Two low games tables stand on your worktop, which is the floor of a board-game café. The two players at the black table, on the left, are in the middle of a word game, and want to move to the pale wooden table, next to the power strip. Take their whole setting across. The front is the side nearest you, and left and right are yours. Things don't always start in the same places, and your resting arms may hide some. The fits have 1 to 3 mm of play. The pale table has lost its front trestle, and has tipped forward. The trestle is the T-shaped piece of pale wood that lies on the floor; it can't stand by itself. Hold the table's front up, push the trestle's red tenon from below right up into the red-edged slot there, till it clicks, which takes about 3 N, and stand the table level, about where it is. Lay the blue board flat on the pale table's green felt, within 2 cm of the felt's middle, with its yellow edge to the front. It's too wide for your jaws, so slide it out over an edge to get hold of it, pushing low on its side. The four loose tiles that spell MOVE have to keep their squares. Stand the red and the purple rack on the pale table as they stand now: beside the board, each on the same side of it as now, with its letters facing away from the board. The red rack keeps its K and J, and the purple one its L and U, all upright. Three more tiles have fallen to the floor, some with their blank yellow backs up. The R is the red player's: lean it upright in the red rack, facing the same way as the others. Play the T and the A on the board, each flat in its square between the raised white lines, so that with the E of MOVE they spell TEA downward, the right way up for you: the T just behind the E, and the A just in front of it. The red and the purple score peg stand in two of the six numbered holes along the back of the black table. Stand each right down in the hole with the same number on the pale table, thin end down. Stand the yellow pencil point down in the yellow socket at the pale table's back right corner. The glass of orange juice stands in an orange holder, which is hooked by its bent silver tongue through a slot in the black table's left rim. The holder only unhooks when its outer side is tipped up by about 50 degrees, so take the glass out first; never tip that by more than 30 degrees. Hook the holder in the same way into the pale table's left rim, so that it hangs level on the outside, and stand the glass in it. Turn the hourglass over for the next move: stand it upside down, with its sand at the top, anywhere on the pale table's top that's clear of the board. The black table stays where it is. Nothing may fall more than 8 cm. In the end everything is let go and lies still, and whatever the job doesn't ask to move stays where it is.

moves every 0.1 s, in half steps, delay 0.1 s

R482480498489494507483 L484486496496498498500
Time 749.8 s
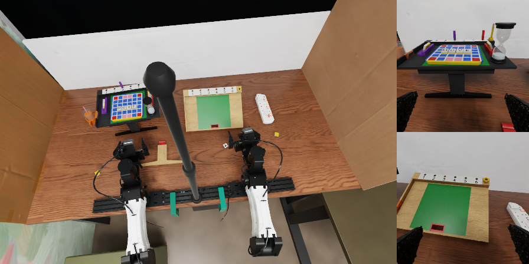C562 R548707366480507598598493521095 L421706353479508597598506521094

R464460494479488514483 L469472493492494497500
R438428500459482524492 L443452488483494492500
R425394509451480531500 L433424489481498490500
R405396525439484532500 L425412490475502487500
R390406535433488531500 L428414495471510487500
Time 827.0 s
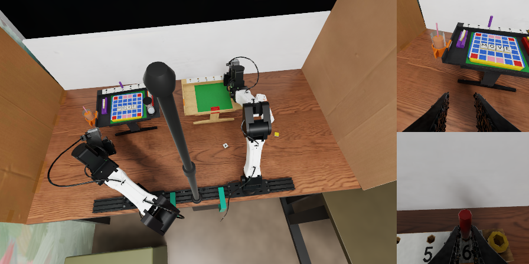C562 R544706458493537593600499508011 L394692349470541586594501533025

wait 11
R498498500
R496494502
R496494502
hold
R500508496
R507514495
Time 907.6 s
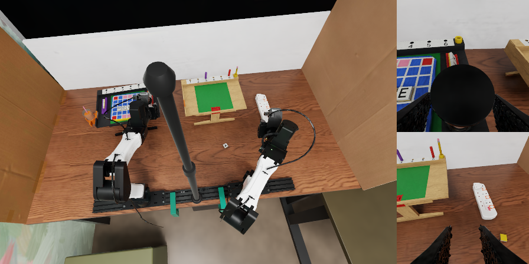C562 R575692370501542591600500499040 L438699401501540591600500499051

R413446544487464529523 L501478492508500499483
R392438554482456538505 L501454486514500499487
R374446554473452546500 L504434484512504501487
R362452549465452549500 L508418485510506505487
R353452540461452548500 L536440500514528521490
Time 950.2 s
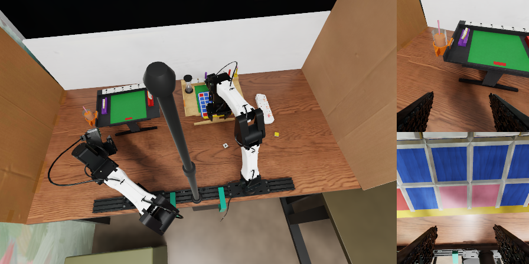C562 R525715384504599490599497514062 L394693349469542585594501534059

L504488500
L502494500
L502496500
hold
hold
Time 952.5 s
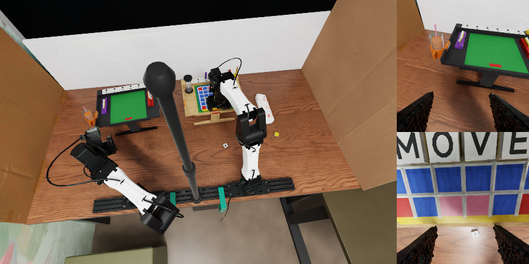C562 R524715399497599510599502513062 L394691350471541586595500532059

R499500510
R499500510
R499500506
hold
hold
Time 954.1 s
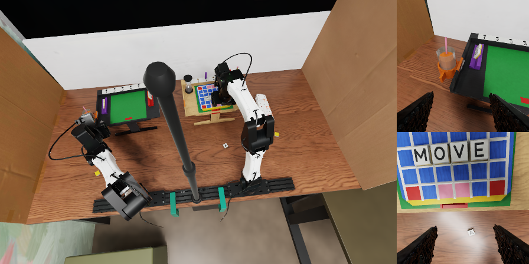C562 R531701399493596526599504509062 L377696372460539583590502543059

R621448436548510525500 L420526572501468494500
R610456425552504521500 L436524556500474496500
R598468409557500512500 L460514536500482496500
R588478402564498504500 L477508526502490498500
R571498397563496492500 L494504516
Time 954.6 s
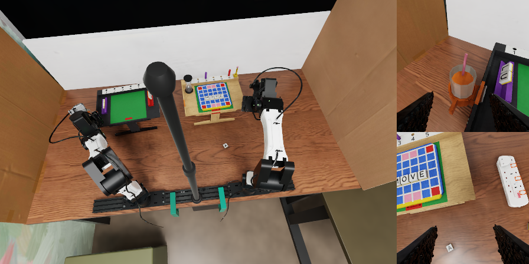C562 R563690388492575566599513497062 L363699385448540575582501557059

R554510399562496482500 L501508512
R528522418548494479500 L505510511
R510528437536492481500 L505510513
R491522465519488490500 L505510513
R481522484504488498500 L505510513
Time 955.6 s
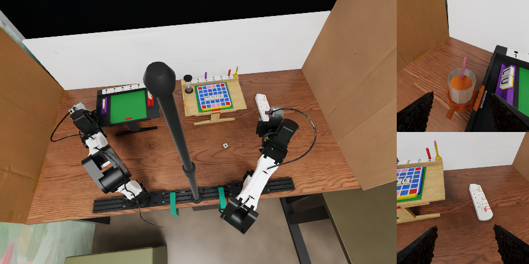C562 R577691370505541591600498496062 L362700386447540575582500558059

R490504499
R494502499
R496502500
hold
hold
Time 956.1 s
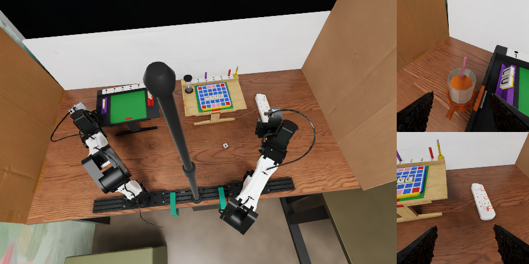C562 R576691370503541591600499498062 L362700386447540575581500558059

hold
L491512511
L483522524
L479530530
L481526530
L483516524
L484510522
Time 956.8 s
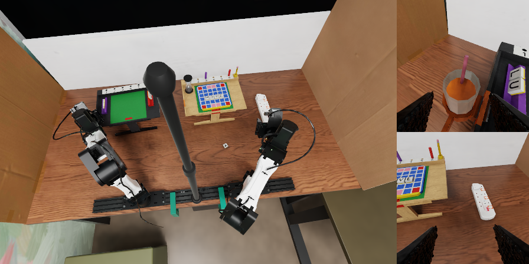C562 R576691370503541591600499497062 L359706391447540575582500558059

L486508521
L486510521
L491504513
L495500508
L496494504
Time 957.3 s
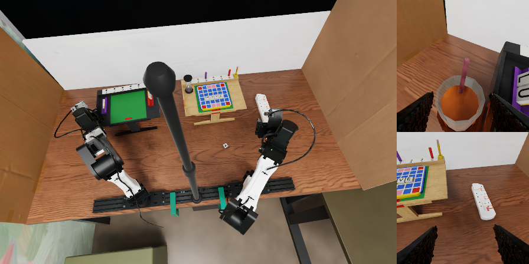C562 R576691370503541591600499497062 L357709395447540575582500558059

L498494502
L498496502
L498496502
L498496502
hold
hold
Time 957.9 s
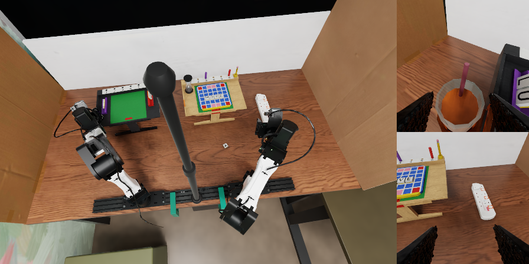C562 R576691370503541591600499497062 L357708395447540575582500558059

hold
hold
L500500500500500500470
L500500500500500500470
L500500500498502500486
L500500500500502500488
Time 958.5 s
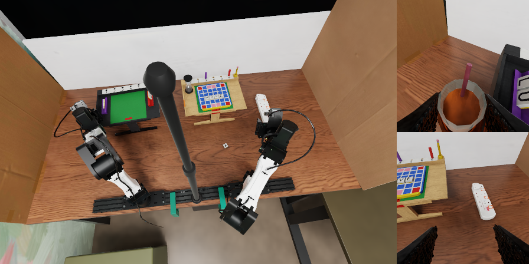C562 R576691370503541591600499497062 L357708395447540575581500558042

L500500500500502500487
L500502498500500500487
L502470496506500503490
L505440492511500507490
L507428491513500509490
L509416489515500512490
L509408489517500514490
L509412489517500514490
L505444492509500507490
L502474496504500502490
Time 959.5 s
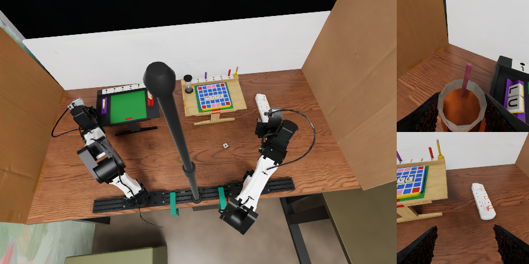C562 R576691370503541591600499497062 L357700394445534576581500558042

L513446495509502507490
L523406494515502512490
L552394519513508509490
L582388546511516507490
L593414572506520505490
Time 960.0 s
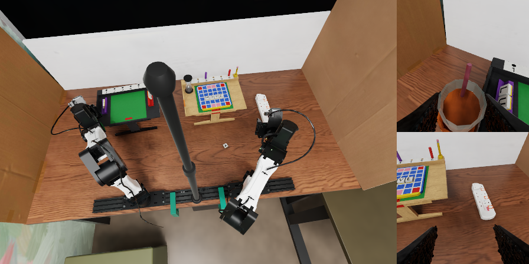C562 R576691370503541591600499497062 L362696396448535578583500556042

L593446576500520500490
L589460573500516500490
L587470573500516498490
L587486571498516498490
L586492569500514498490
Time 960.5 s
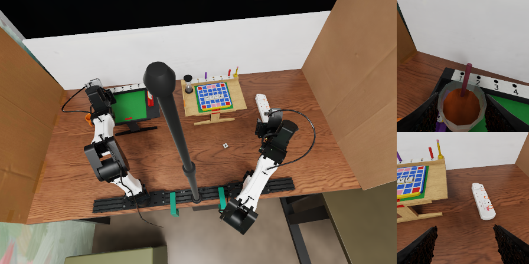C562 R576691370503541591600499497062 L383688413463537585592500540042

L574494562500512498490
L565498555500510498490
L545516535500506500490
L530534519498504500490
L513528511
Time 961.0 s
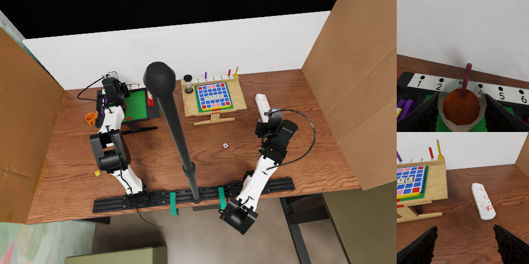C562 R576691370503541591600499497062 L399691425473540587595500530042

L503522508500500500490
L500516504
L500508500
L500504496
L500502496
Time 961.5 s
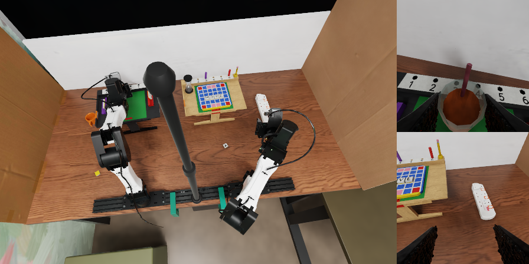C562 R576691370503541591600499497062 L399694427473540588596500529042

L500502496
L500502496
L500504496
L501506494
L501506494
L500504496
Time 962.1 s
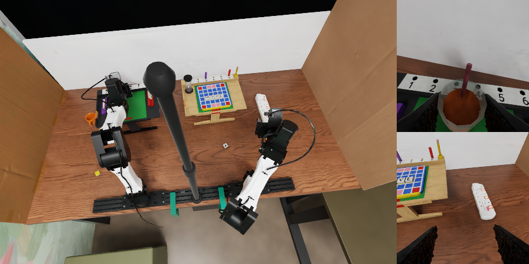C562 R576691370503541591600499497062 L399695427473540588596500529042

L500496498
L500494498
L502494498
L504508500
L504522500
L506532501
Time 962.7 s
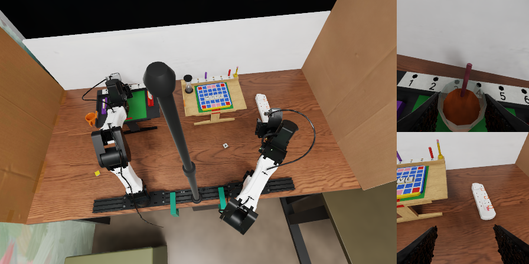C562 R576691370503541591600499497062 L400696427473539588596500530042

L504536500
L502536502
L500538502
L500534504
L500530504
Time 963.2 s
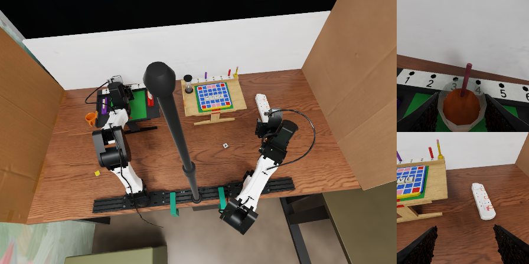C562 R576691370503541591600499497062 L400699427473538589596500530042

L500524504
L500520502
L500520502
L500518502
L500512502
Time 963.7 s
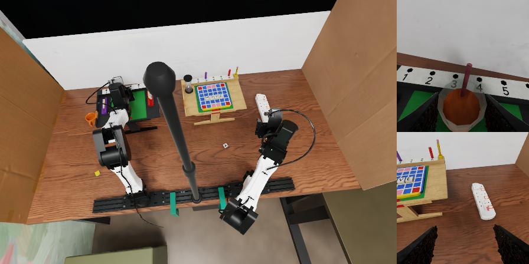C562 R576691370503541591600499497062 L400701427473539588596500530042

L500506500
hold
hold
L500502500500500500522
L500502500500500500522
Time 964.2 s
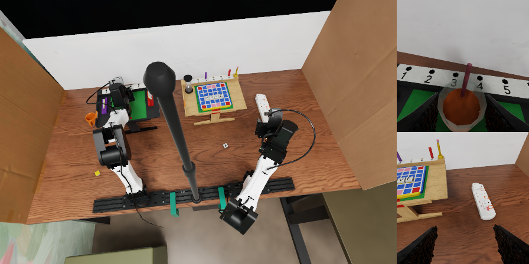C562 R576691370503541591600499497062 L400702427473539588596500530046

L500504500500500500514
L500506500
L500506498
L500506498
L506476479
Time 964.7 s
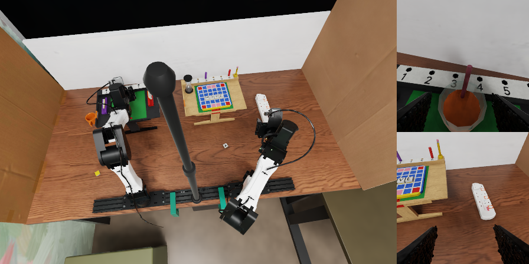C562 R576691370503541591600499497062 L400702427473539588596500530063

L512446459504500500500
L518428443
L518400440512500503500
L477368445506500505482
L433352449498500504482
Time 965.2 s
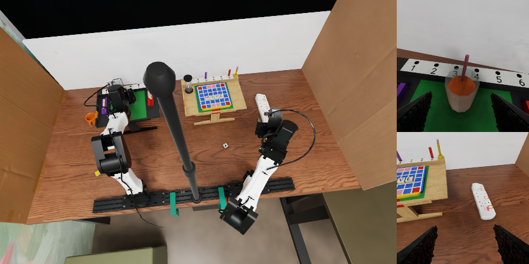C562 R576691370503541591600499497062 L402697419473543586596500530058

L385384468485506505492
L359414482478512504500
L374478491472520503500
L394536499470524503500
L437550504478524502500
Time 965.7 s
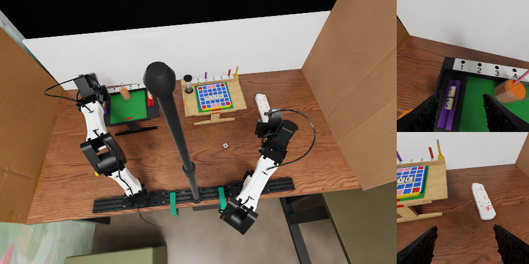C562 R576691370503541591600499497062 L377689411473562574595503532046

L463532508490520503500
L497520514496518502500
L513522515496516500500
L511510511498512500500
L507498509502508500500
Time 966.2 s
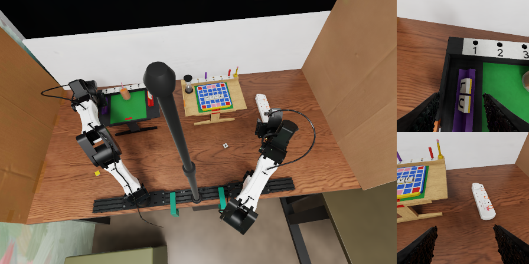C562 R576691370503541591600499497062 L372702411480572567597504525046

L507490507504508500500
L507488507504508500500
L508488505504506500500
L506488505502506502500
L504488504502506502500
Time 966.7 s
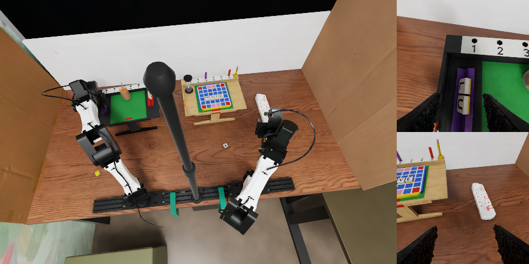C562 R576691370503541591600499497062 L372703412481572567597503523046

L504488504
L502488504
L500488504
L498488502
L498490502
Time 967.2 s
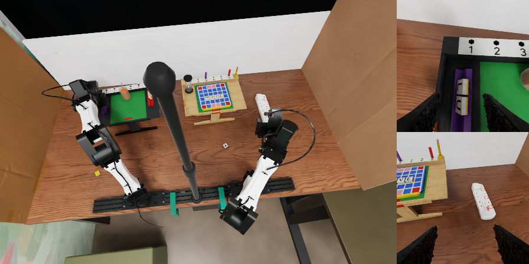C562 R576691370503541591600499497062 L373703412483572568598504521046

L500496500
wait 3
L502522502496500498500
L504544504492502495500
L504556504489502493500
L502564504489502493500
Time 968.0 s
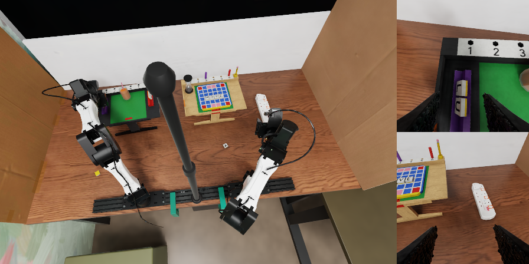C562 R576691370503541591600499497062 L373704413483572567598504520046

L500560502489500493500
L500552502491500493500
L500538500494500495500
L500526500
L500514498
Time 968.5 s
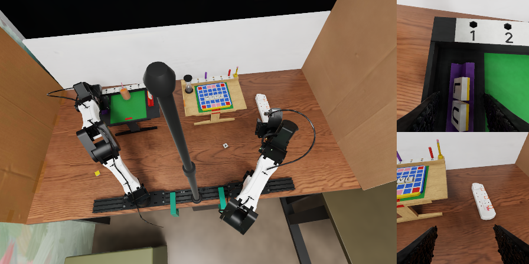C562 R576691370503541591600499497062 L373713413486577563598501520046

L502514498
L502514498
L500514498
L500514498
L502516496
L502516496
L502516496
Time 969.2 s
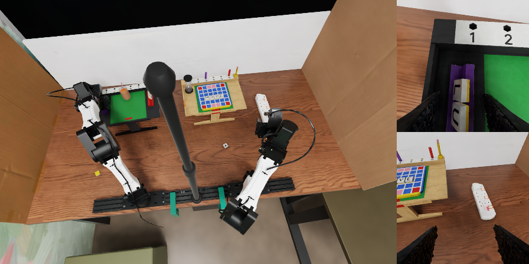C562 R576691370503541591600499497062 L373713413486576563598501520046

L500510496
L500506498
hold
hold
hold
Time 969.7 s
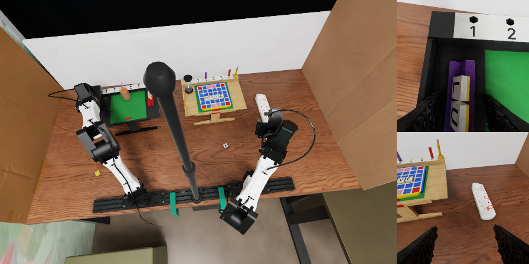C562 R576691370503541591600499497062 L373714413487577562598501520046

hold
L500500500500500500470
L500500500500500500470
L500500500500500500486
L500500500500500500489
L500500500500500500489
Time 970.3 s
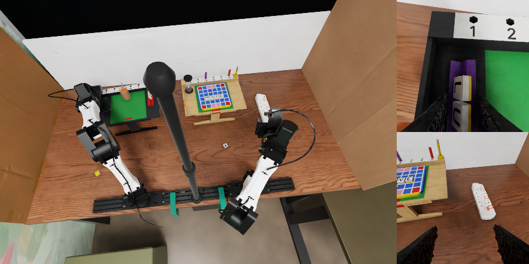C562 R576691370503541591600499497062 L373714413487577562598501520027

L500500500500500500489
L498452504510500505490
L497404508519500512490
L500386502517500510490
L504366498515500510490
L538376484515500508490
L567398471515500508490
L601426456511500507490
L609452453508498505490
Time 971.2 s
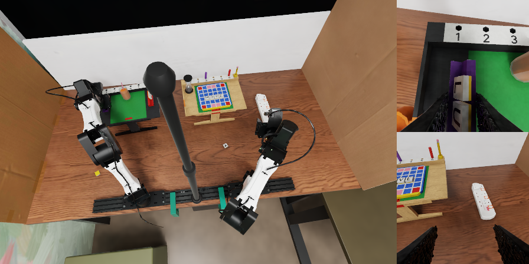C562 R576691370503541591600499497062 L381705410488577563598500518027

L607464456508494505490
L602464462508492505490
L601460472508492503490
L601460478510490503490
L600464484508490503490
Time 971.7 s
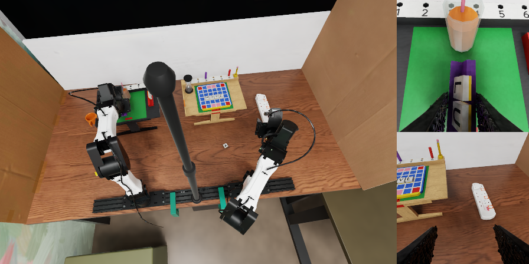C562 R576691370503541591600499497062 L407705403492577563599500513027

L602468486506488503490
L600464500508488503490
L598460508508486503490
L596460508510486501490
L596456510512486501490
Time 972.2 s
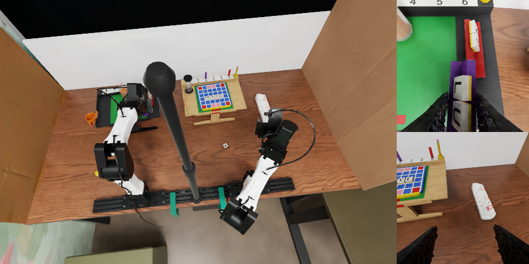C562 R576691370503541591600499497062 L434706402494578562599500510027

L597456514512486501490
L597460516510486501490
L596462522510484501490
L598460528512484499490
L597458538512486499490
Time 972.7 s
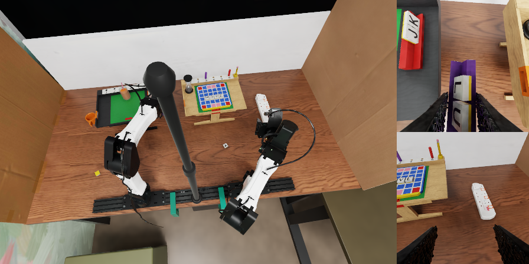C562 R576691370503541591600499497062 L459705403494579561600500509027

L596456544512486499490
L589456551514486499490
L589456555514486497490
L575458552514488497490
L565460549514488497490
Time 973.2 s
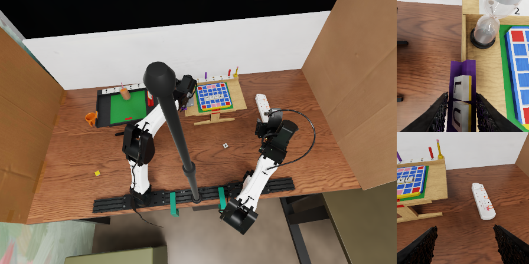C562 R576691370503541591600499497062 L483705410494579561599499510027

L546468541514490499490
L535476536514490497490
L510496517508492503490
L496512504503494506490
L490500503504494504490
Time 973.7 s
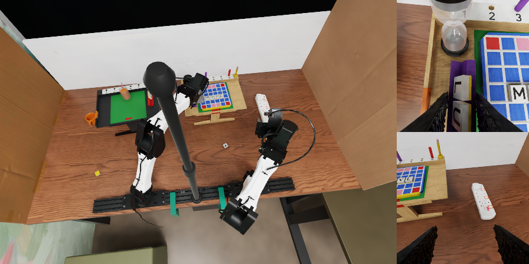C562 R576691370503541591600499497062 L493707415494578562599498512027

L488496501506494505490
L490488503506494505490
L490486503506494505490
L490482503506494505490
L490482503506494505490
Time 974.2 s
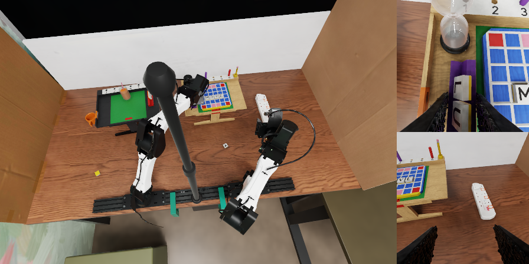C562 R576691370503541591600499497062 L492709415493579561599499512027

L492482503506496503490
L496482504506498501490
L498484502
L500486502
L502486502
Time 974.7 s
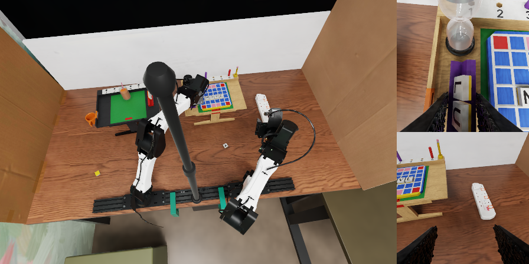C562 R576691370503541591600499497062 L491709415490578562599501514027

L502486500
L502488500
L502488500
L502488500
L500490500
L500490500
L500490500
L500490500
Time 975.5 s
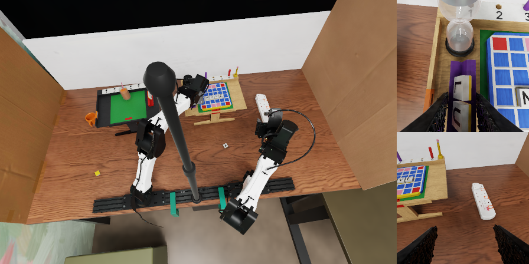C562 R576691370503541591600499497062 L491709416490577563599501514027

L500492500
hold
hold
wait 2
L500498498502502498490
L498492496506502497490
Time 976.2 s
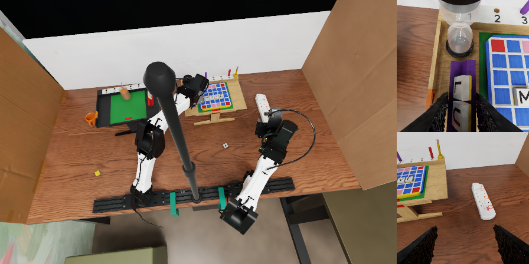C562 R576691370503541591600499497062 L491707416491576564599500514027

L497508492
L495528487498504502490
L495562491491504507490
L497586492485504511490
L497572494487504509490
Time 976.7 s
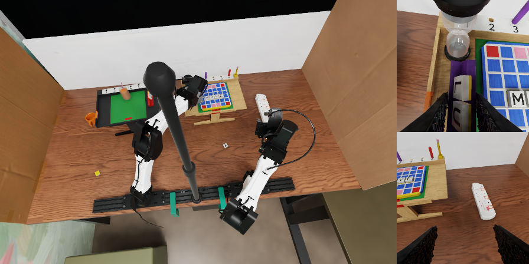C562 R576691370503541591600499497062 L491706416494573568599496514027

L499560494487504509490
L497556494487504509490
L497554494487502509490
L497554494487502509490
L497554494487502509490
L497554494489502509490
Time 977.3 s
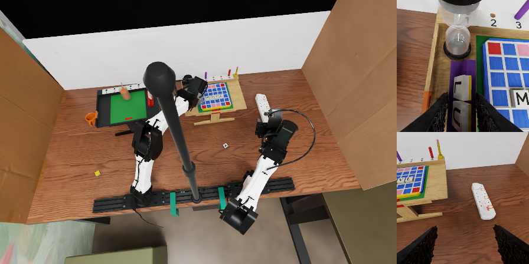C562 R576691370503541591600499497062 L492708416494574568599496513027

L497546494489502507490
L498528496494502503490
L500508500
hold
hold
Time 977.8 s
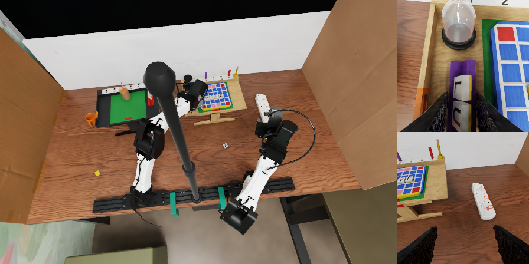C562 R576691370503541591600499497062 L491714415492577564599500512027

R485470525502496498484 L500500500500500500519
R473438550502492498484 L500500500500500500519
R459416586502492500492 L500446496506500497513
R455406608502498500500 L503394494511500493500
R438422616500504502500 L482368496513496491500
